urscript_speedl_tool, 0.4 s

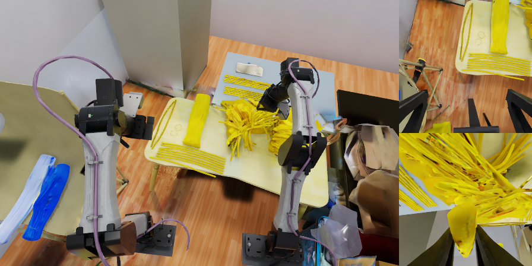R 266 738 572, -34 91 24, -51 4 -86, 23. L -189 603 378, 7 87 48, 99 0 -14, 90. Camera 919, 2 86 51, 100 -2 0

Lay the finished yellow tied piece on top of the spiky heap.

speedl(in_tool([0.022, 0.002, 0.028, 0.00, 0.00, 0.00]), a=5) # right
rq_move(238) # right
speedl(in_tool([0.000, 0.000, 0.000, 0.00, 0.00, 0.00]), a=5) # left
rq_move(0) # left
